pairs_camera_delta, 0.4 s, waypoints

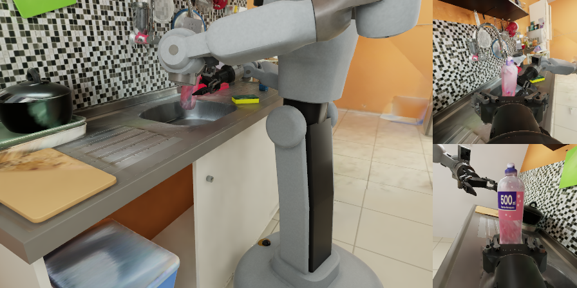R -95 -189 976, -74 43 -51, -67 -54 52, 58. L -80 -229 849, -7 -18 98, 98 16 10, 101. Camera 304, 0 -93 -37

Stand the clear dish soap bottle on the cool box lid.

R: position x=-6 y=+6 z=-15 rotation rx=+0.8 ry=-1.5 rz=-0.8 grip=-40 | L: position x=-1 y=+1 z=-1 rotation rx=-0.3 ry=-0.3 rz=-0.1 grip=+1
